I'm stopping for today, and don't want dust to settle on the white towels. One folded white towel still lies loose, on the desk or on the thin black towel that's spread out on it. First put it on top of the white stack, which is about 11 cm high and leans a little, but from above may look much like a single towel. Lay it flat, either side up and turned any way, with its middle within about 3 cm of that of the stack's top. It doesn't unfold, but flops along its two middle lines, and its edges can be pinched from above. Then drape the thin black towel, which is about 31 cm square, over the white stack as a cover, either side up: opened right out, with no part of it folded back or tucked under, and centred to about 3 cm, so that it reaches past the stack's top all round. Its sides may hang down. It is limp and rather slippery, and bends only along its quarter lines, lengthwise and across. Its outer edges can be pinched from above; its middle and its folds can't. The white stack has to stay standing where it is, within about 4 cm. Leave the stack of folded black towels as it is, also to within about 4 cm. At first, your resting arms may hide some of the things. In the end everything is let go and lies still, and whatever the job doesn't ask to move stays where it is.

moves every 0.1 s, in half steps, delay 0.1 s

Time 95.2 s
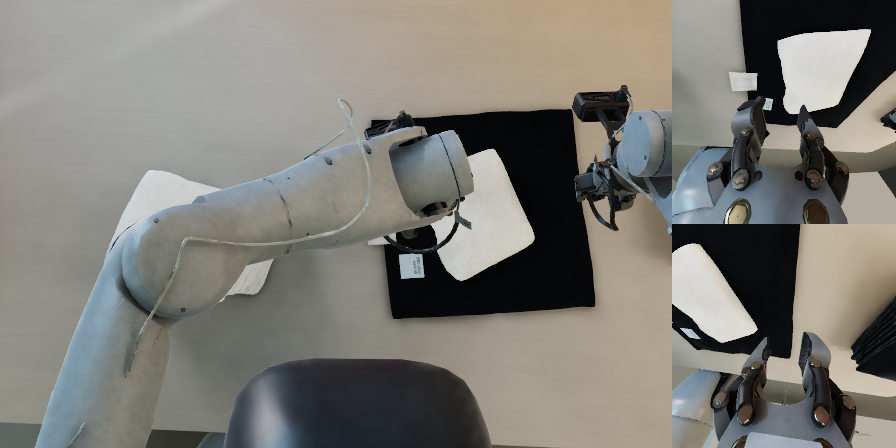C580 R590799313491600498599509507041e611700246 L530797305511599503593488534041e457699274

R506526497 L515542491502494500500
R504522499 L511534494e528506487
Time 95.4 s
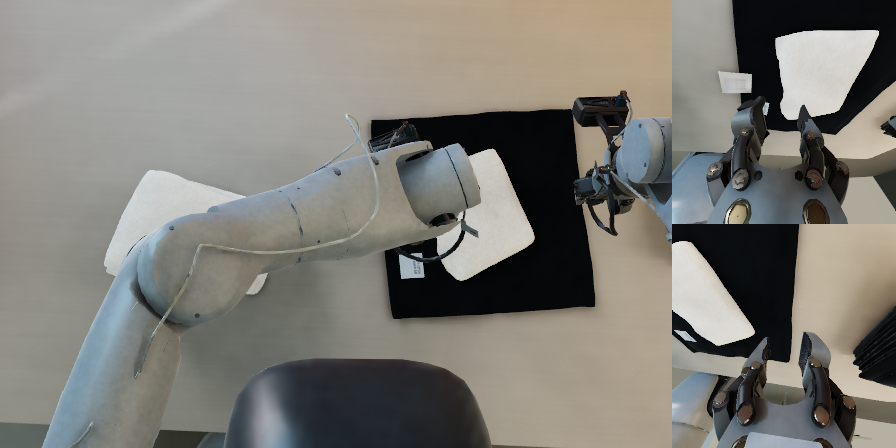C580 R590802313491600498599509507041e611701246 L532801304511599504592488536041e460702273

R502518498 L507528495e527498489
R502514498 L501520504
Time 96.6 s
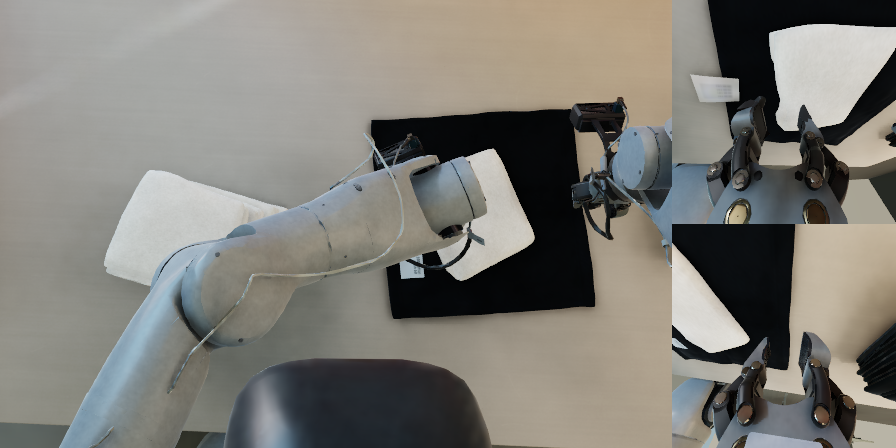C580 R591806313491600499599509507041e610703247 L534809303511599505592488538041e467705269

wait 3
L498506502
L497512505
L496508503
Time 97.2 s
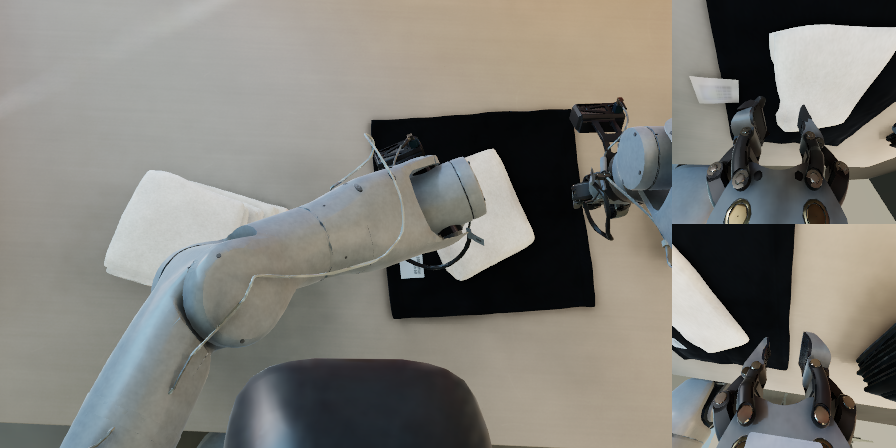C580 R591806313491600499599509507041e610703247 L534810304511599505592488538041e467705269

L498508500500502500500
L498512502
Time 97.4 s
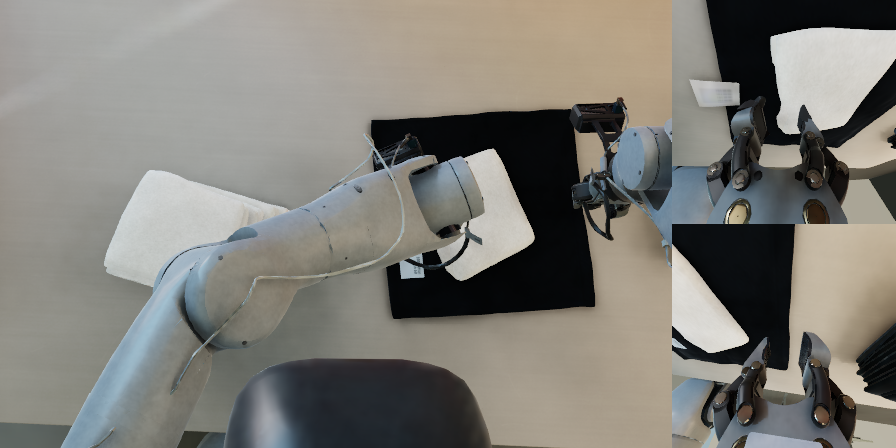C580 R591806313492600499599509507041e610703247 L534811304511599505592488537041e467706268

L496510503
L498508500
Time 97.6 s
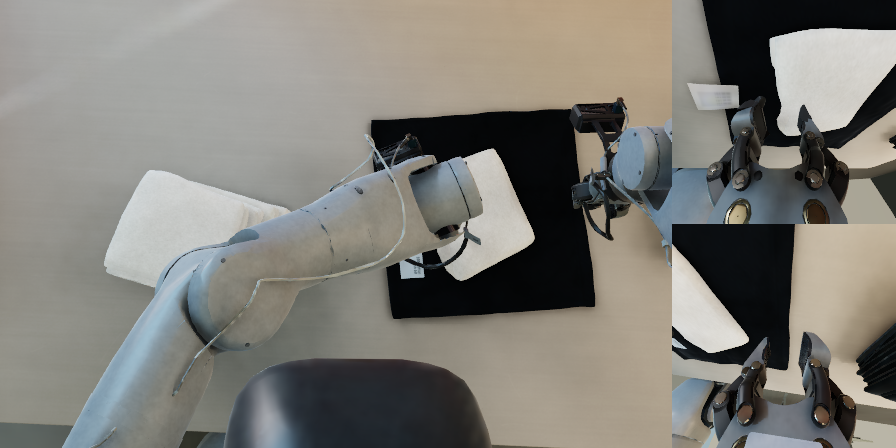C580 R591806313492600499599509507041e610703247 L533812304511599505592488537041e468707268

L500510502
L500508500
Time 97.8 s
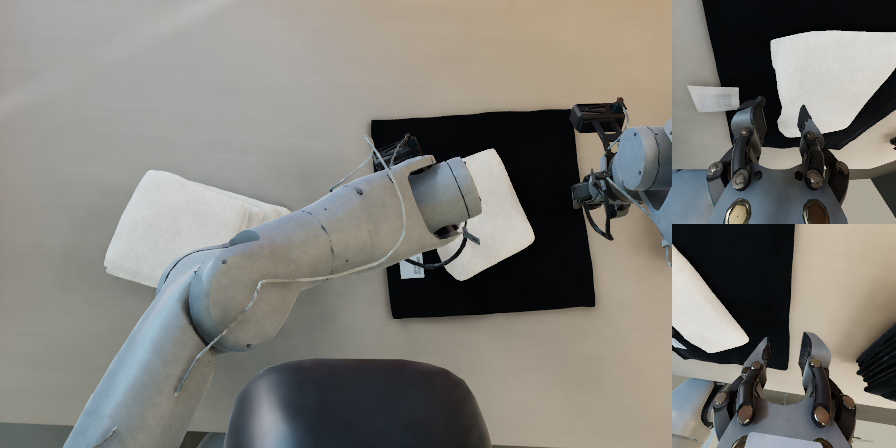C580 R591806313492600499599509507041e610703247 L533812304511599504592488537041e468707268

L498510500
L498512500
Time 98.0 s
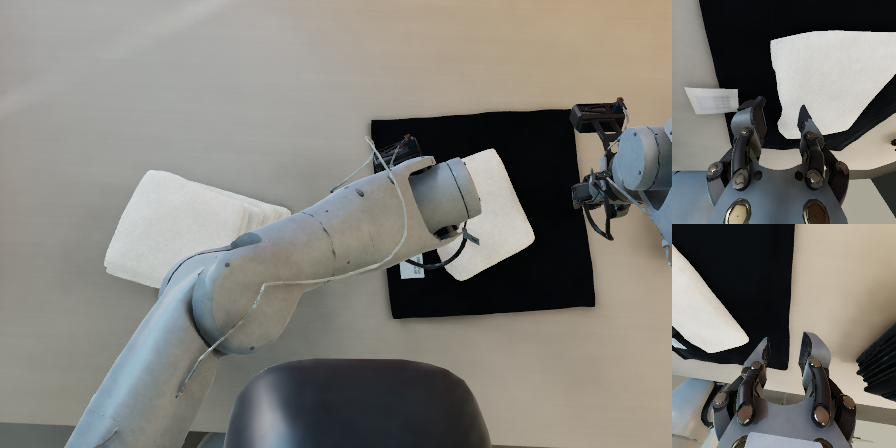C580 R591806313492600499599509507041e610703247 L533813305511599505592488537041e468708267

L498510500
L498512500
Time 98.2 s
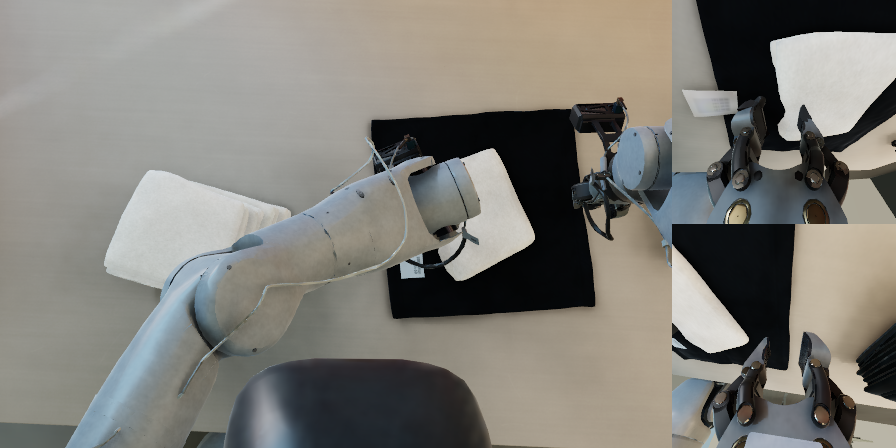C580 R591806313492600499599509507041e610703247 L534814305512599504592488537041e469709266

L500500500
L500500500
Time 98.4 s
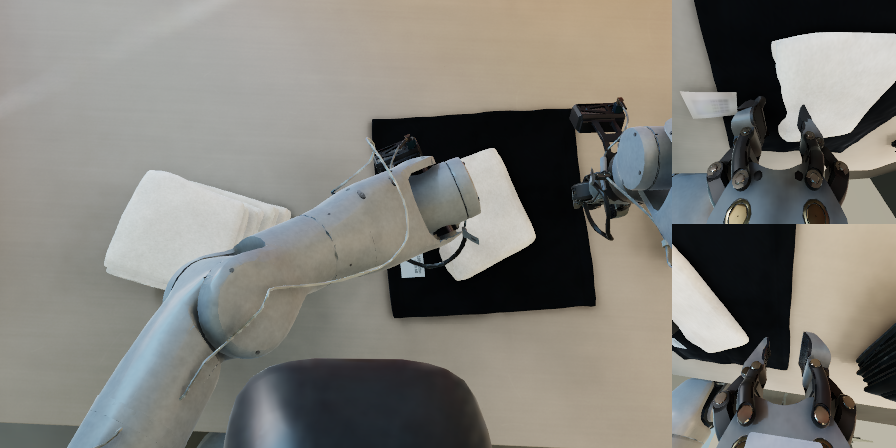C580 R591806313492600499599509507041e610703247 L534814305511599505592488537040e469709266

L500498500
L498500498
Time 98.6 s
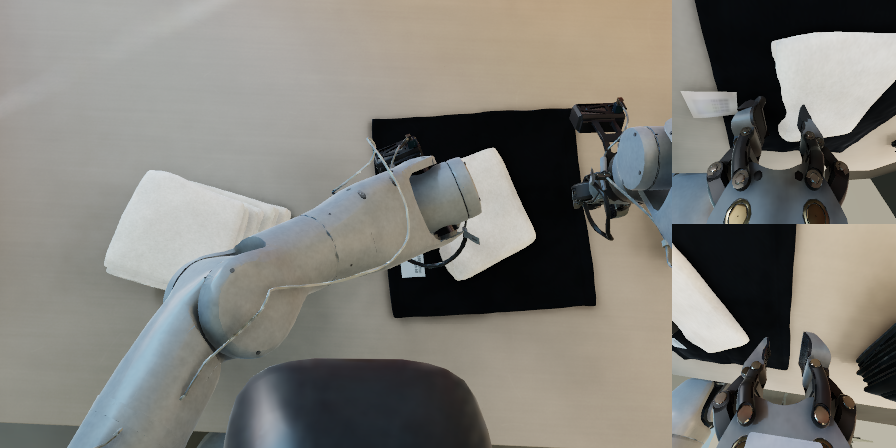C580 R591806313492600499599509507041e610703247 L534814305512599505592488537040e469709266

hold
L498502498500500500460
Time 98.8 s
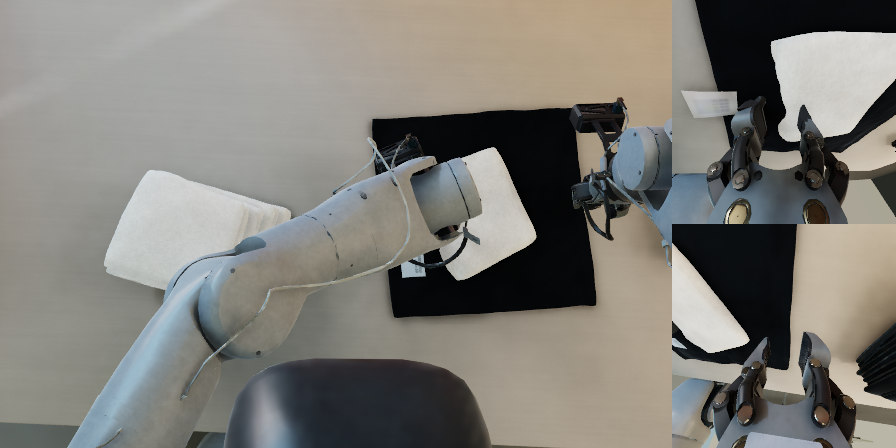C580 R591806313492600499599509507041e610703247 L534814305511599505592488537040e469709266

L498502498498500500460
L495502497498500500472
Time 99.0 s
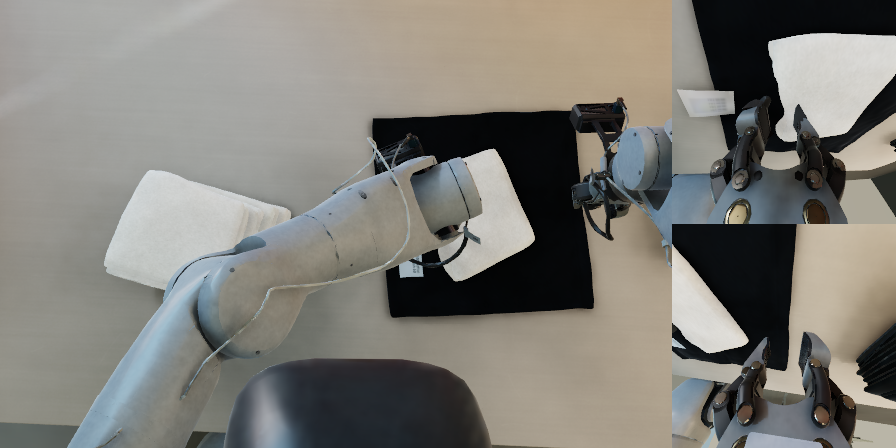C580 R591806313492600499599509507041e610703247 L534813306512599505592487537017e469709266

L497504494500500500484
L499504494500500500492
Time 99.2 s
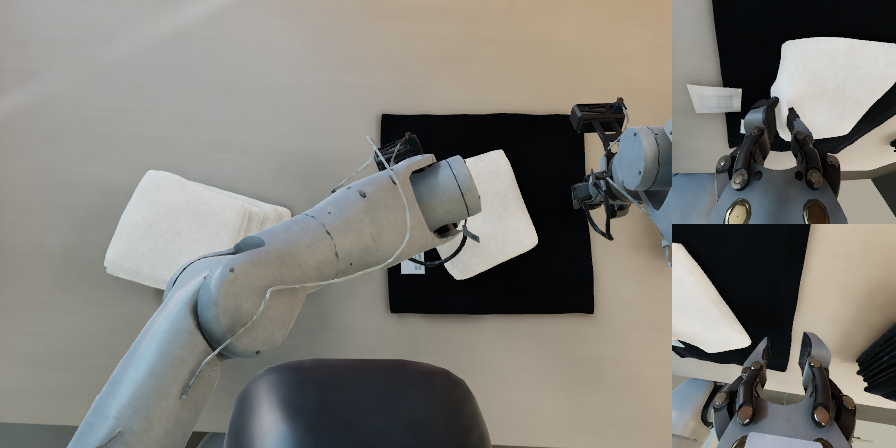C580 R591806313492600499599509507041e610703247 L534814305512599506592487537009e469709266

L499502494498500500492
L499502496498500500492
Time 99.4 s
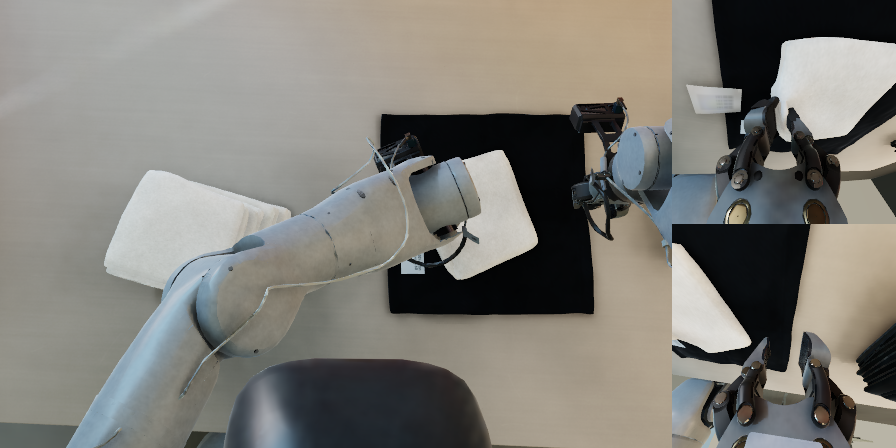C580 R591806313492600499599509507041e610703247 L534814305512599505592487537009e469709267

L499502496
L499502496
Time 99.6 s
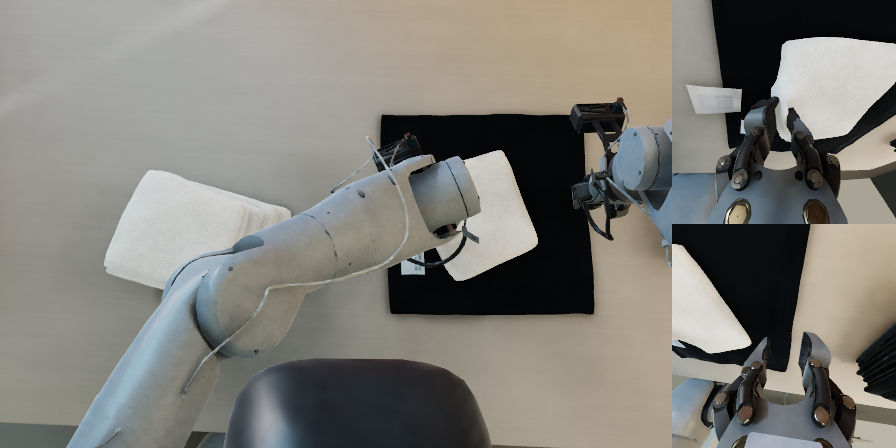C580 R591806313492600499599509507041e610703247 L534814305512599505592487537009e469709267

hold
hold
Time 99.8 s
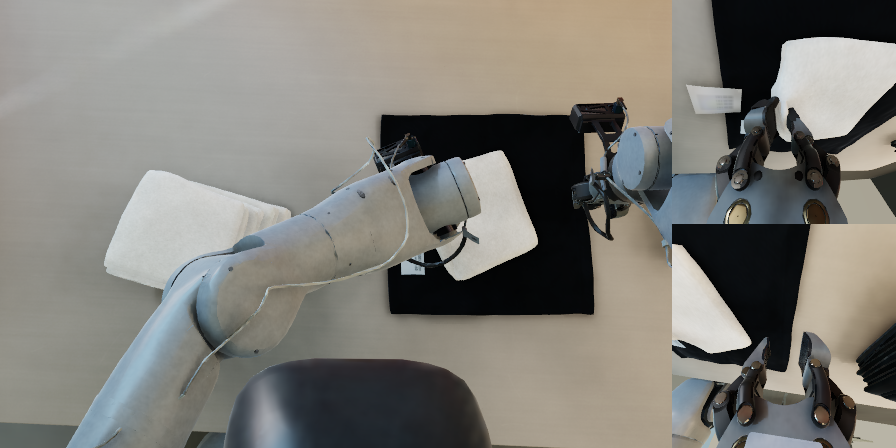C580 R591806313492600499599509507041e610703247 L534814305512599505592487537009e469709267

hold
L502472498
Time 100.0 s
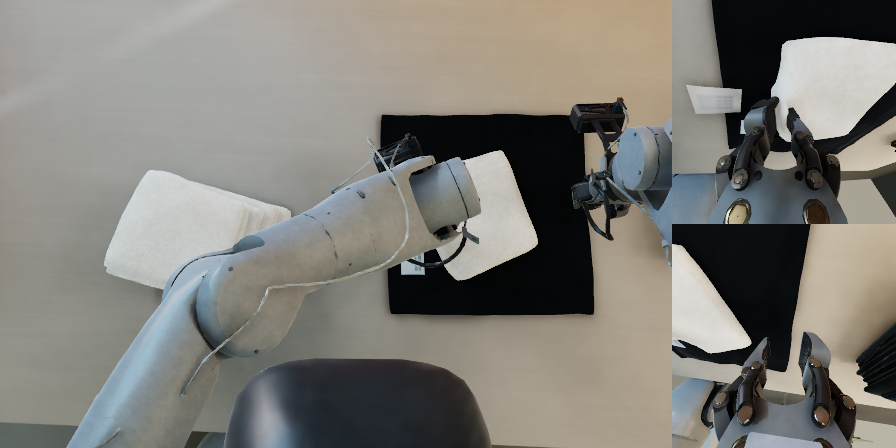C580 R591806313492600499599509507041e610703247 L534814305512599505592487537009e469708267

L502440500
L495406505500506498492
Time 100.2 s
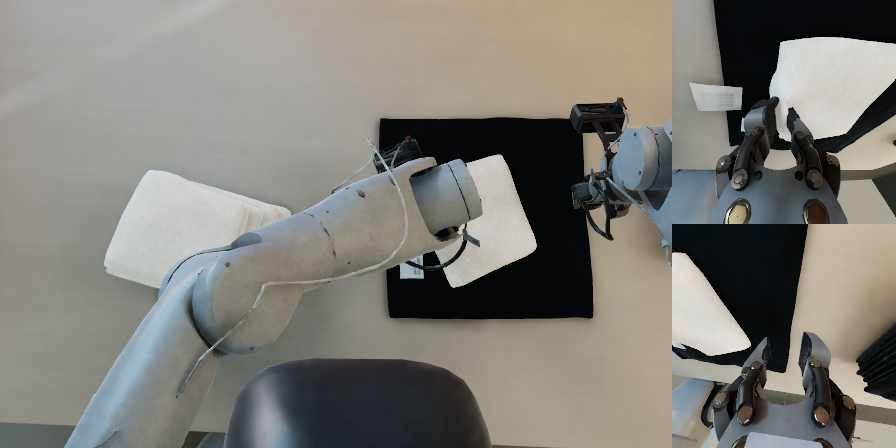C580 R591806313492600499599509507041e610703247 L533809303511599504592489537009e466704269

L483390505500512500492
L464390500500520502492
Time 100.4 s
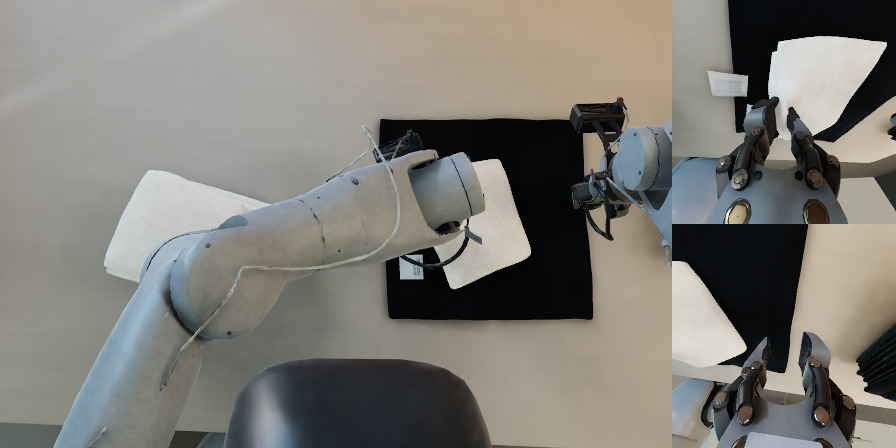C580 R591806313492600499599509507041e610703247 L530797303510599502595490531009e461694273

L450396494500524502492
L432406491503522504492
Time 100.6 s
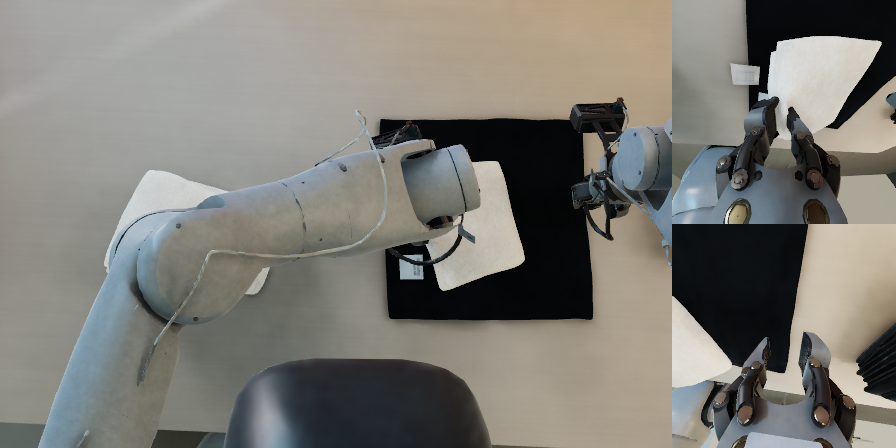C580 R591806313492600499599509507041e610703247 L526789301509600501597491524009e456687275

L427414490503522504492
L420424485500522502492e444392491
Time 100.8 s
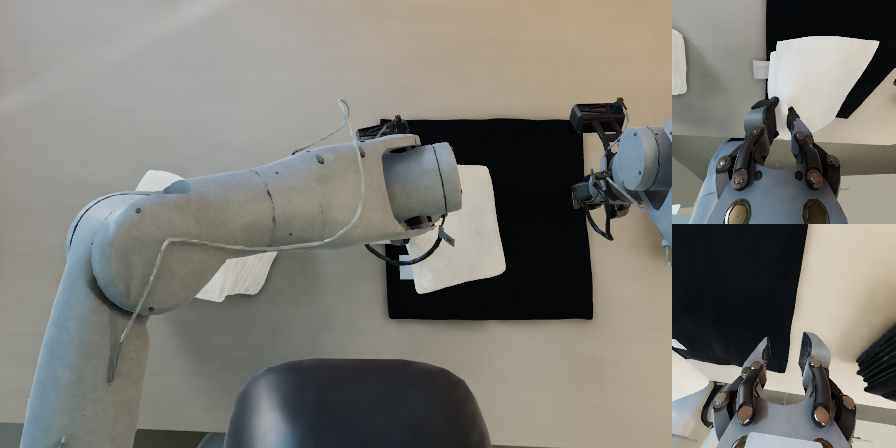C580 R591806313492600499599509507041e610703247 L517779298508600499599492514009e448674276

L414430486502522502492e446390481
L412444495503518506492
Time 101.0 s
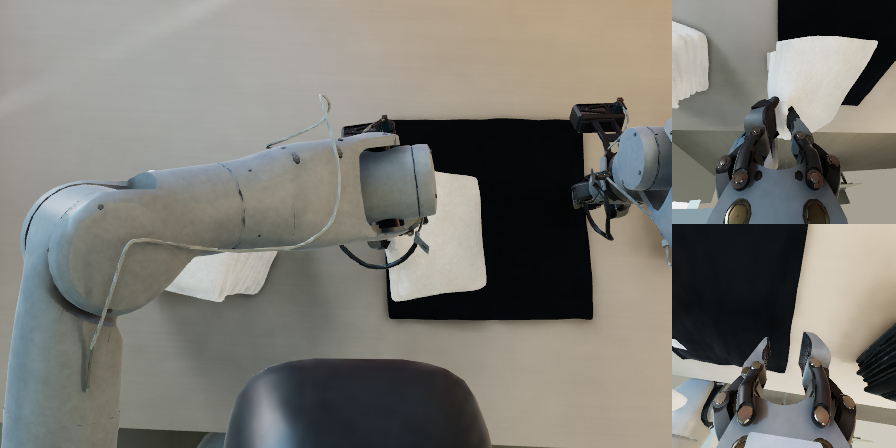C580 R591806313492600499599509507041e610703247 L508773297507600499600493506009e442665275

L428456496503514504492
L436462495502512502492
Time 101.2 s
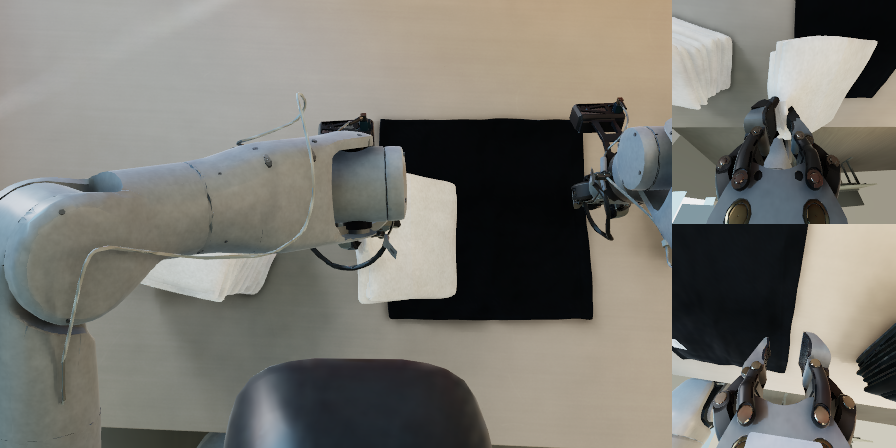C580 R591806313492600499599509507041e610703247 L502770296506600499600494502009e438661273

L461474499502508502492e492450477
L460478501502508502492e496450474
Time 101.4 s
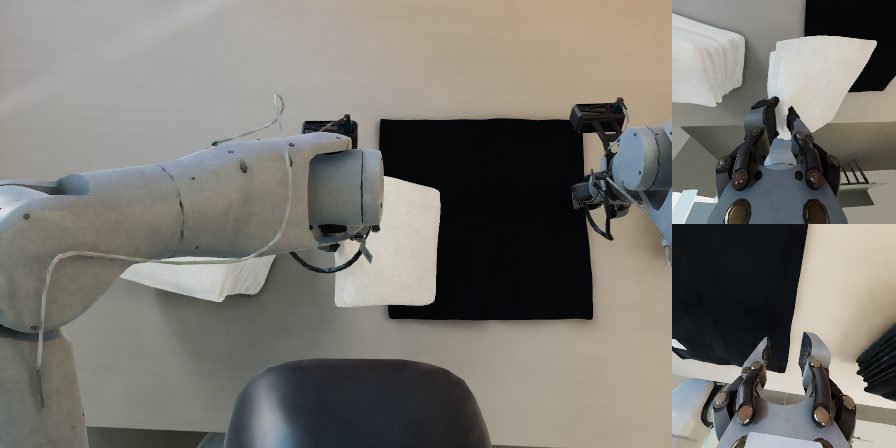C580 R591806313492600499599509507041e610703247 L498768295506600499600494499009e436656271

L440474496503512504492
L431470498503512504492
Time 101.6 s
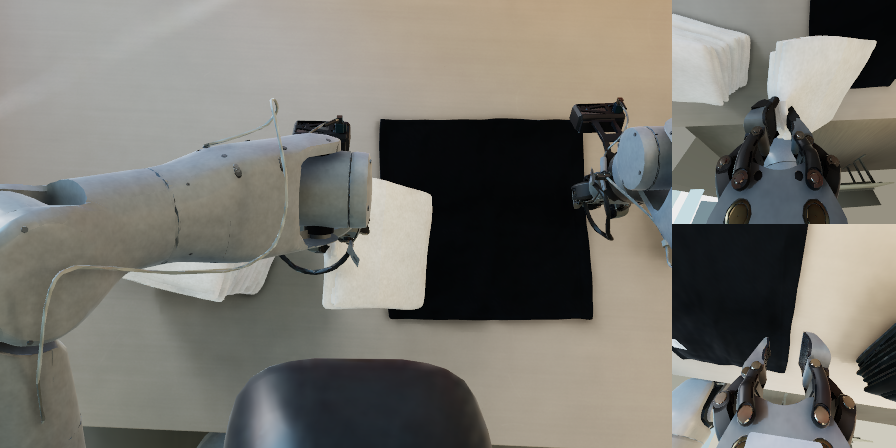C580 R591806313492600499599509507041e610703247 L490765294504600499600496493009e433651268

L460478501502506502492
L460482501500508500492
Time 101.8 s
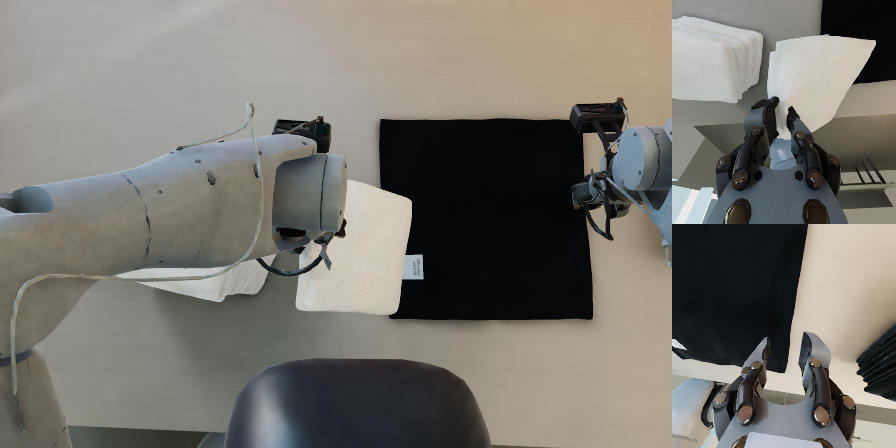C580 R591806313492600499599509507041e610703247 L487764293503600499600497492009e430649267

L443480500500514500492
L427476502503512504492
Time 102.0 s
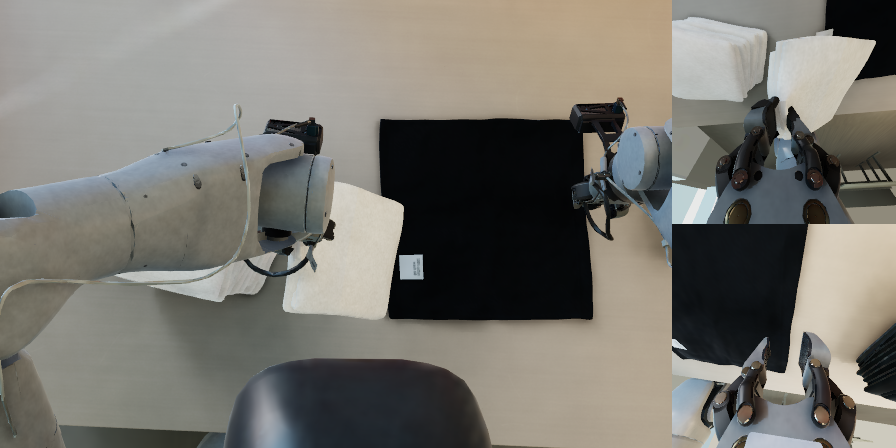C580 R591806313492600499599509507041e610703247 L481763293503600498599497486009e427647265

L458482501502506502492
L458486505502508502492
